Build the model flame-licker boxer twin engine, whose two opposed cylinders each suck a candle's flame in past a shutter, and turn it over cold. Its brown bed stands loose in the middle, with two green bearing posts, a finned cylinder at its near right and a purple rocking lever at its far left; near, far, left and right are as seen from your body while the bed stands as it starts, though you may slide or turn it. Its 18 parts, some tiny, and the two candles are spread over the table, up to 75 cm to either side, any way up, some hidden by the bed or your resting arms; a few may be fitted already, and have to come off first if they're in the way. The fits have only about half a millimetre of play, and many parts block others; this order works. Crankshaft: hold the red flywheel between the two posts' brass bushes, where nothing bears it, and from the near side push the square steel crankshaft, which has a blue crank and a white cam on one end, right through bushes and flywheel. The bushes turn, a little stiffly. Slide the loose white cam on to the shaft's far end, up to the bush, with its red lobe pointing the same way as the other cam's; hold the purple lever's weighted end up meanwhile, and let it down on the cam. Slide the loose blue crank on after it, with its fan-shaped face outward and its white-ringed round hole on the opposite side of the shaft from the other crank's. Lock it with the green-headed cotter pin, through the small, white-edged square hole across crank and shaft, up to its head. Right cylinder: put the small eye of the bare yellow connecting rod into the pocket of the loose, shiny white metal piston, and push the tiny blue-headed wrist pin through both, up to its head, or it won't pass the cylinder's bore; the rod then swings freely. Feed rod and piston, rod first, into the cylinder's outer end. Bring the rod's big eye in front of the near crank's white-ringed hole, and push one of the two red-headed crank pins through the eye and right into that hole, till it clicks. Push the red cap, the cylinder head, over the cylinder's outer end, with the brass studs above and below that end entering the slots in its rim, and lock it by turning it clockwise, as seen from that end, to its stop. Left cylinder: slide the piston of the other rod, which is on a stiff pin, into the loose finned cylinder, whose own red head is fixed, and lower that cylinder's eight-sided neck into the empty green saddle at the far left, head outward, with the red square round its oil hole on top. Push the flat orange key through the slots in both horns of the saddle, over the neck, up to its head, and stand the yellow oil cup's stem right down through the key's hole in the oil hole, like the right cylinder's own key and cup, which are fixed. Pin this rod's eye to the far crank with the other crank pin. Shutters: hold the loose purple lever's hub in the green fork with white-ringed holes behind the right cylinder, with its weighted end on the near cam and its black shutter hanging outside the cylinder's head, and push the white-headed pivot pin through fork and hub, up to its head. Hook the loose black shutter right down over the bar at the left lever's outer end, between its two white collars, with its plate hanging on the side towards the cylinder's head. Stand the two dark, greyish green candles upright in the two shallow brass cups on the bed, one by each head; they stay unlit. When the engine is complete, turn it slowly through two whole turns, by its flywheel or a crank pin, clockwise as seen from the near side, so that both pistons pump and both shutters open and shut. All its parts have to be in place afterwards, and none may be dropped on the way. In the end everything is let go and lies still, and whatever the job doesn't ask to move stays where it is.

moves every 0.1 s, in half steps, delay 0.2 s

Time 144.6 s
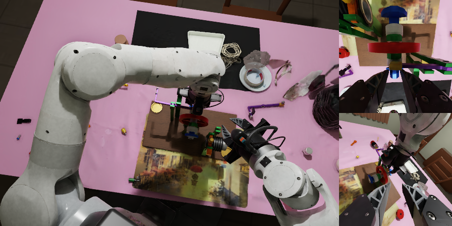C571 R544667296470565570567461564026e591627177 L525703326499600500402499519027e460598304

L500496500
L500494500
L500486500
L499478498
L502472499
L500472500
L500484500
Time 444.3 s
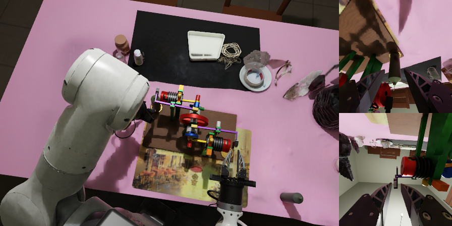C571 R555694280518494598402507518020e589646181 L481714330536583543423500564046e475586288

hold
L498500496
L498500496
hold
hold
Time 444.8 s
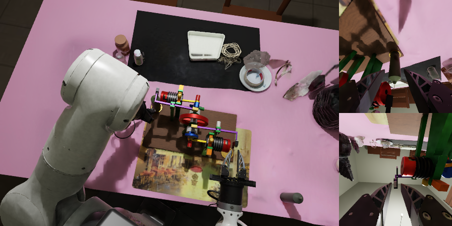C571 R555694280518494598402507518020e589646181 L481714330536583543423500564046e475586287

R505500497499504503500e499502498
R520506494497514508500e497508490
R538514487492526515500e491516478
R553530472486536521500e489520465
R564540455483542524500e485520458
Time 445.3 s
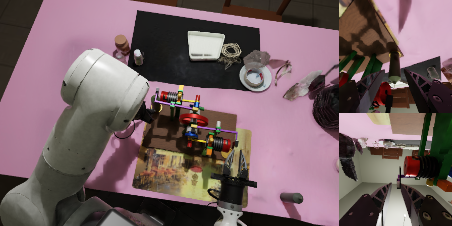C571 R560694280527496596404502527020e588648178 L481714330536583543423500564046e475586287

R569552437478546527500e484518452
R569558421474548527500e481512447
R564558410473548526500e481508447
R552558405472544524500e481502451
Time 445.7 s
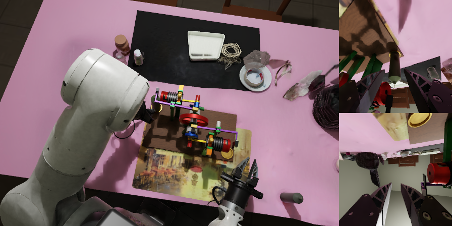C571 R575701270556515582419491557020e585651171 L481714330536583543423500564046e475586287

R539554407473536521500e484496456
R528542415477530517500e488492464
R518532432481522512500e491492473
R507520458488512507500e493494483
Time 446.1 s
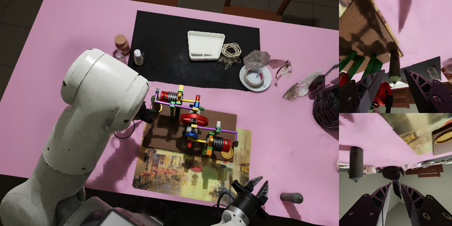C571 R584709256571534562437492577020e583651163 L481714330536583543423500564046e475586287

R502510478495504503500e498496492
R501506493
R501502497
hold
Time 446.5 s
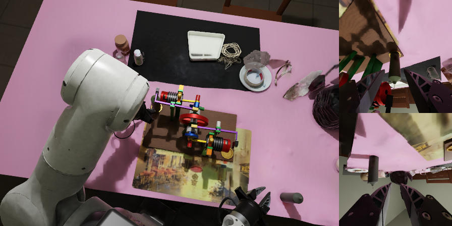C571 R586713249574541554443494582020e581650160 L481714330536583543423500564046e475586287

hold
R512508493496504502500e499498498
R541528479489512506500e498492492
R573546462484520508500e497486486
R588552449481524512500e497480481
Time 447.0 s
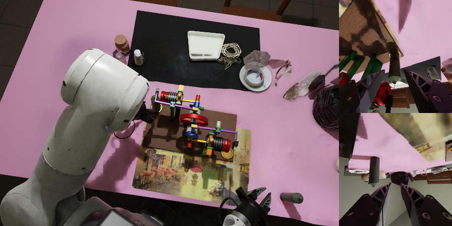C571 R589715247575544550447495584020e581649159 L481714330536583543423500564046e475586287

R581544448484524513500e497480481
R556528460491516509500e498484488
R522514477496506505500e499492494
R506506490
